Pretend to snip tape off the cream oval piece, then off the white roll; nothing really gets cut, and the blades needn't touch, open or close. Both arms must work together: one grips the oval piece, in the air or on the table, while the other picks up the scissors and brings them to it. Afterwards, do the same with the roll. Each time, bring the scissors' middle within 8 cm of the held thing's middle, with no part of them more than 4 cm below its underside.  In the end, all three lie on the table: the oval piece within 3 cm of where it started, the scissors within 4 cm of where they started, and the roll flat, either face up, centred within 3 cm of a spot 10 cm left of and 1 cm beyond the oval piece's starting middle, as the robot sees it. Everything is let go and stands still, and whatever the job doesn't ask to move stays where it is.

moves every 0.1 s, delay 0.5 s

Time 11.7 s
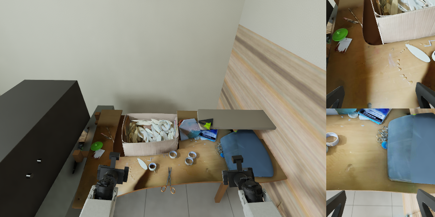C537 R586683366510560579599483500089e576653214 L438678368490559580599516500089e447653216 E500538

B519494500
B519494500
B519494500
B519494500
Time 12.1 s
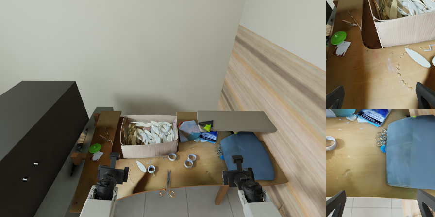C537 R589687367510560579599483500089e580657216 L441682368490559580599516500089e450657216 E500538

B519494500
B515495500
B510497500
B505498500
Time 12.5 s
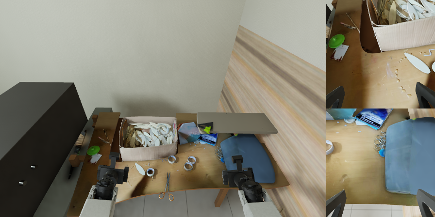C537 R585686364512560579598483498089e572656213 L437681369492559580599516498089e443656216 E500538

hold
hold
hold
R486504496499500502485 L504504502499497499471
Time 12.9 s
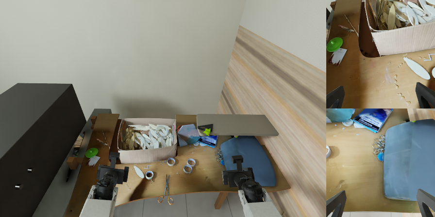C538 R590682365510560580599483501089e581652213 L442678365490559580599516501089e452652213 E500538

R472508494498501504485 L509510504498494498471
R473507494498501504493 L510509503498496497484
R469508493498500505500 L514507505498496497500
R470509493498501505500 L509509505498494498500
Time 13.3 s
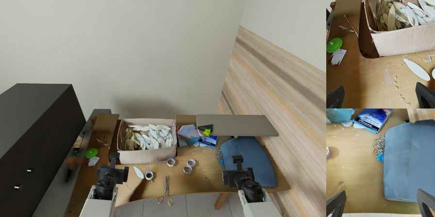C538 R590682364510560580599483501089e580652213 L442678365490559580599516501089e452652213 E500538

R468511491498501505500 L509510507498492497500
R477507494498500504500 L511507504498496497500
R476507494498501504500 L511506504498496497500
R472509493498501504500 L509510505498494498500e510497509
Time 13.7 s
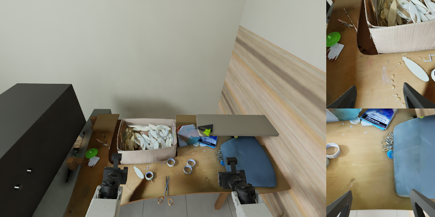C538 R579685362506562578599488502073e574653212 L445682365487561578599514506059e459653215 E500538

R464512491498501506500e486498495 L508511507498492498500e511497512
R476509493498501504500e498498496 L509506505498497498500
R477509493498500503500 L509505505499497497500
R477509493498501503500 L509508505498494497500
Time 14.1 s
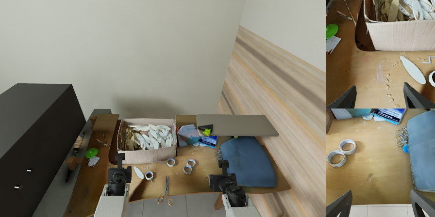C538 R570688360504564577600493500073e568653210 L447686367482564575598511514059e466652218 E500538

R469512492497502505500 L512512506497493497500
R476507494498501504500e496498498 L513506505499496497500e500498508
R472508494498500504500e501498498 L513505506499496497500e495498508
R476509494499500503500 L503508506498495499500
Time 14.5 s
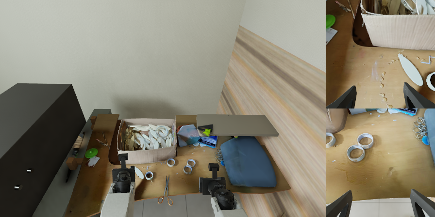C538 R557692357500566575600500500073e563652208 L450690368478566572597509521059e470652222 E500538

R475512493498502503500 L497510507498492500500
R478507494498501503500 L507504506500496498500
R473507494498500504500e501499500 L517505506499497497500e501497509
R470509493498501505500e504499500 L513509506498494497500e498497512
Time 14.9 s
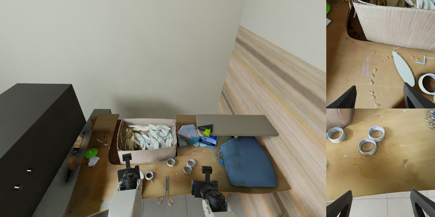C538 R545696354496568573600506499073e558652207 L458695370478570568596504527059e475651226 E500538

R470512492498500504500 L507511507498493498500
R482506496 L500504506499495499500
R492501499e509500503 L502499503e500498504
R486504497499501502500e509500503 L508503503499498499500e500497507
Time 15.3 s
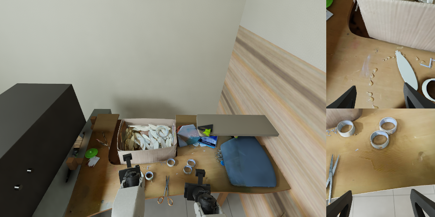C538 R539699353496570571599510496073e555652207 L456699371472572564593505536059e476650229 E500538

R492504498e512500504 L505503503e501497506
R481506496499501503500 L505506505499496499500
R485503498e506499504 L502503504499496499500e503496508
R481505496499500503500e503499504 L508504505499496498500e502496510
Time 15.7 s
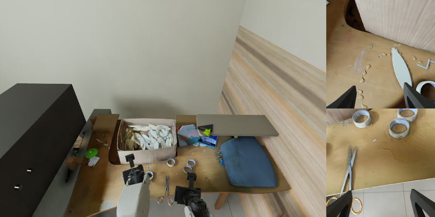C538 R528703350492571570599516495073e556652207 L459702373470574560591503542059e478649233 E500538

R487503498 L508502504
R487505498499501501500 L504503505499497499500
R485505497498501502500 L503505503499496499500
R481503497498501503500e502499506 L505504504499496498500
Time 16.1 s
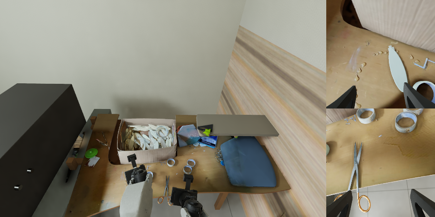C538 R523705348491572569598518494073e558652208 L460705373468575557589503546059e478649235 E500538

R485501498e508500507 L508501504499497498500
R492501501500499501500 L507501504
R498502501 L505500503500498499500
R497503500 L502501502
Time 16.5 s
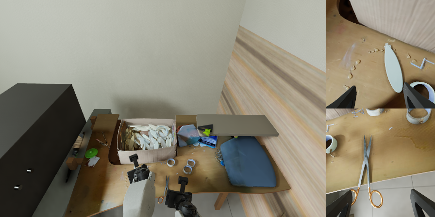C538 R516708347489573568598521494073e558652209 L461708374466577554586502551059e480648238 E500538

R494501499500501501500 L501501501500498500500
R493501499e508500505 L502500502500498500500e493499504
R491500499e511500506 L503500502e492499505
R497500501 L501498504
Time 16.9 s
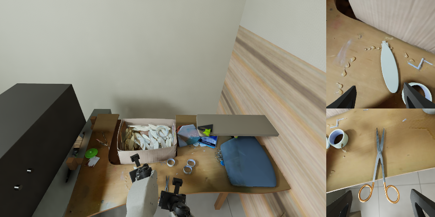C538 R510709345486573567597524494073e558652210 L465709376467578553585501552059e482647241 E500538

R503500502 L494498502
R504499502 L495497501
R503499501 L497498501
R502499501 L498498501
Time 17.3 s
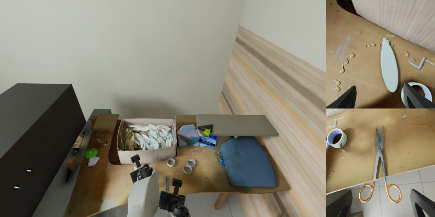C538 R508710345486573566596526492073e558652210 L466710375466579551584500555059e482646242 E500538

R502499501 L498498501
R502499500 L498497501
L498497501
L498497501
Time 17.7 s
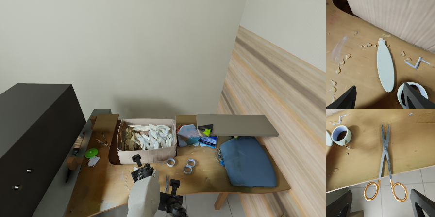C538 R507710345486573567597525493073e560652212 L466711376466579552584500555059e481646243 E500538

L498498501
L498498501
L499498501
L499498500
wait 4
R505500500500500501479 L498505512499497499488
R511501500500500501479 L495512524499494499488
R516503501500500500489 L496514528500493500494
R515504499 L499514525501494500500
R507501499e513499502 L502513514e494489524
Re510499503 L503512506e492494513
R501498500 L499507502
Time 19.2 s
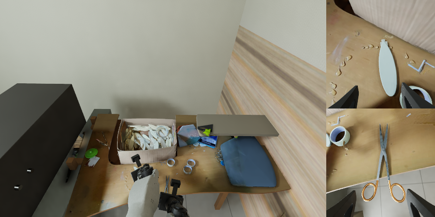C538 R509711345486573567596526493050e561652212 L463715379463579549581502558046e481644248 E500538

R498496501 L494508498
R497496501 L497505499
R497497500 L501503500
R497497500 L502503500
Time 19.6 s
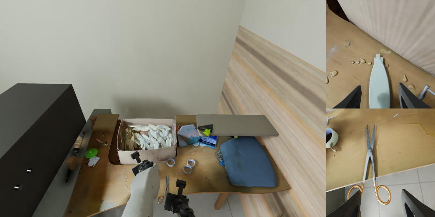C538 R514713345486574566596525492051e565653212 L464718387461578548578500563046e480640259 E500538

R498498500 L501502500e493499501
R499498501e505499504 L502499501501500499460e493499501
R499498501e505499504 L499498502500500500460
R501498501 L499499501500500500468
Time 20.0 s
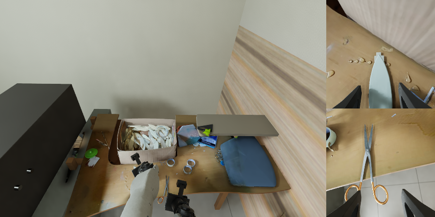C538 R515713345487574566596525492051e566653212 L462722386460579547578501563046e479639260 E500538

R502499500 L501499501500501499472
L501499500500500499471
L500499499500500500472
L501492500
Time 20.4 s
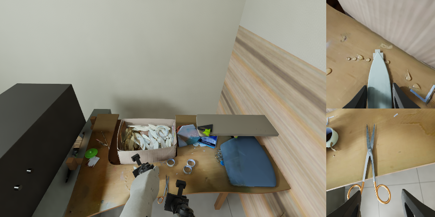C538 R512712345485573566596526493051e567653212 L463723386460579548578501563029e477640260 E500538

L501486500
L502480499501509500490
L503481497502517499490
L499488488501520500490
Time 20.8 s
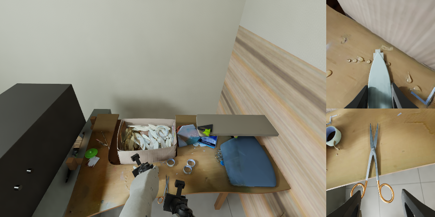C538 R512712345485573566596526493051e567653213 L462723386461579548578501563029e477640260 E500538

L494492484500519502490
L495492485502519502490
L498491487502519501490
R492503512499501493500 L500494488501518501490e459504482
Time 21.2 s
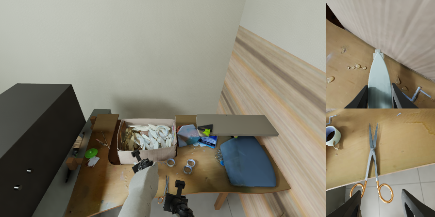C538 R513712345485573566596526493051e567653213 L465713389468577555585498553029e474642256 E500538

R484507523498502486500e478496536 L498496489501517502490e459501486
R479502527499502489500e478495538 L496497491501513501490
R476503527500501491500 L495498491501513501490
R486515524499502486500 L500498490502518501490
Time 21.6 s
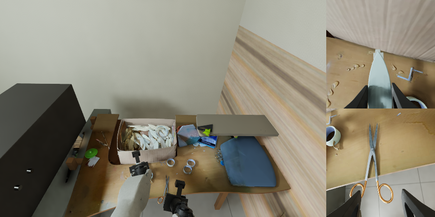C538 R513712345485573566596526493051e567653214 L465711384481576562595498531029e463647246 E500538

R493521513498501490500 L502499489502521501490
R495512509 L495500490502519502490
R497507503 L493499493502519502490
R498508499 L495498494502519502490
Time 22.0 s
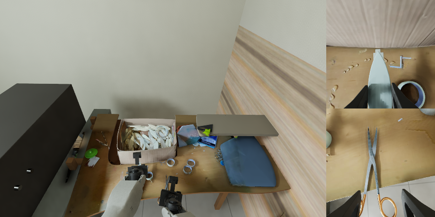C538 R509715352499575566599510490051e561652223 L466709382496574567600498508029e449648241 E500538

R497505498 L495497498501511501490
R497504498 L494494504
R496503499 L500495504
R496503499e504498505 L505498500
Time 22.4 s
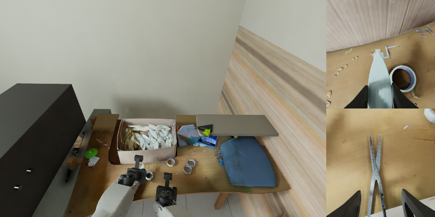C538 R508721358509575565599500487051e555650232 L469710377515573567598499480029e435645239 E500538

R496502499500499501460e504498504 L505500499
R498501500499499501460 L503500499
R501500499499500499464
R500501498499500499484
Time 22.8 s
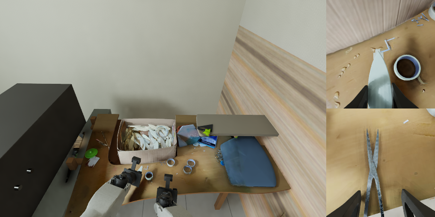C538 R508723358509576565599499487051e555650233 L466710376522572565594501467029e427643239 E500538

R498501498499500500493 L500498500
R499501498499500500493 L500498500
R499502497
R499502498
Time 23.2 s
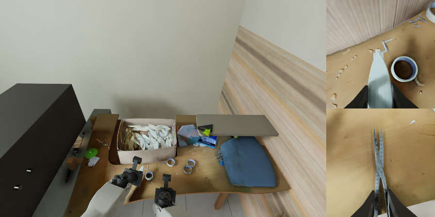C538 R507723358508575566599500488008e556649234 L467710376523572565594500467029e427643239 E500538

R499501498
R499497498500496500500
R498492499501492501500
R502486501502487501500
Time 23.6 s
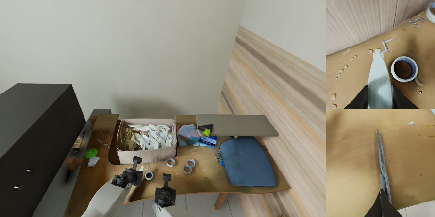C538 R507723358509575565599500487000e556649234 L467710376523572565594500467029e427643239 E500538

R503482502502484500500
R503480505503483500500
R502480508503483500500
R500479512504482500500
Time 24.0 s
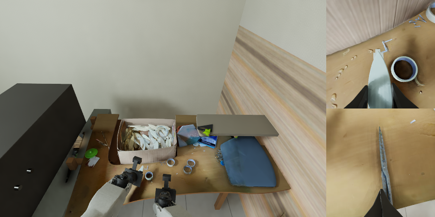C538 R506723358506576565600500490000e557650234 L467710376523572565594500467029e427643239 E500538

R499478516504482500500
R498481518503483500500
R497483519503483500500
R494487520504483500500
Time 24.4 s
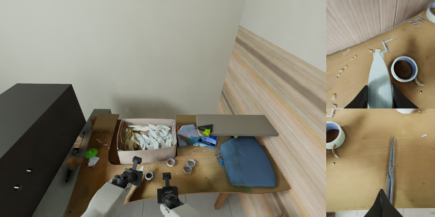C538 R505718357490574566599502513000e569650234 L467710376523572565594500467029e427643239 E500538

R493490520504483500500
R493494519503483500500
R491494519503483500500
R496495515503491500500
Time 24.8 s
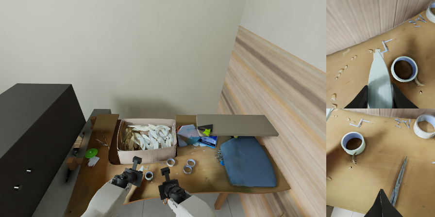C538 R501710363469571563591503542000e581647243 L467710376523572565594500467029e427643239 E500538

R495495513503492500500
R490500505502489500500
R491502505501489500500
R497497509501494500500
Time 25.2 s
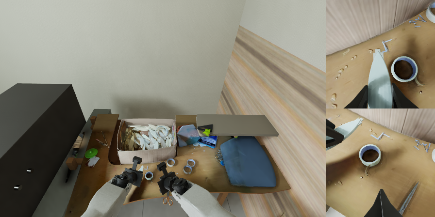C538 R497709367454568557579503561000e586644253 L467710376523572565594500467029e427643239 E500538

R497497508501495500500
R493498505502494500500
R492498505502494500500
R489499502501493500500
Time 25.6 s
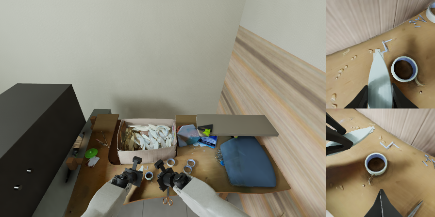C538 R493709370444567550567501574000e586640261 L467710376523572565594500467029e427643239 E500538

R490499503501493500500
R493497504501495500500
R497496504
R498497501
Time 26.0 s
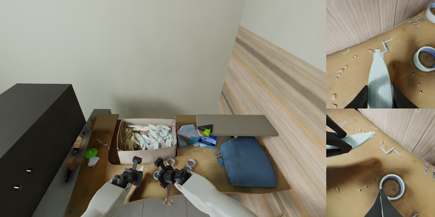C538 R492708373441565548562499578000e586637265 L467710376523572565594500467029e427643239 E500538

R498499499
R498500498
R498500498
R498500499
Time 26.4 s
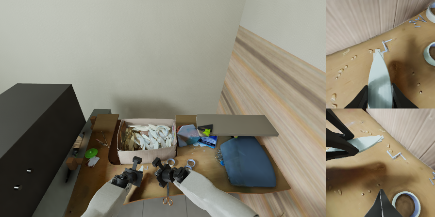C538 R490708374438565544557499582000e584636268 L467710376523572565594500467029e427643239 E500538

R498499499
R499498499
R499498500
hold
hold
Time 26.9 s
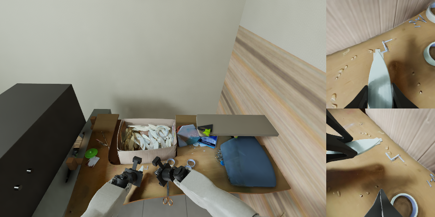C538 R490708374438565544557499582000e584636268 L467710376523572565594500467029e427643239 E500538

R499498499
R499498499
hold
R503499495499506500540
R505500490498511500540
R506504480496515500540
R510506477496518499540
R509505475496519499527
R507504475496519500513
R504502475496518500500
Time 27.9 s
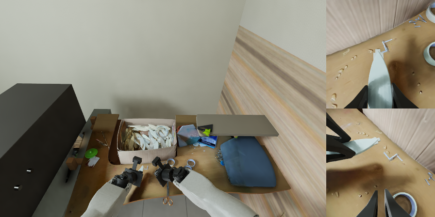C538 R490707374441565547561498579019e584637266 L467710376523572565594500467029e427643239 E500538

R502501475496518500500
R502502476496518501500
R503502477497519501500
R504502476497519500500
